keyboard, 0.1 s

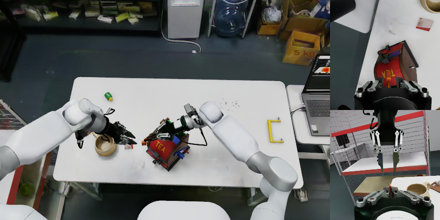R -101 1096 429, -92 29 -28, -23 19 95, 4. L -147 1078 420, 57 82 0, -29 19 94, 29. Camera 1338, -2 89 46, 100 2 0

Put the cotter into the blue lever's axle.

R> d9 r5 s1 k3 e2 j1 x4 L> d1 r4 s3 k2 q2 l2
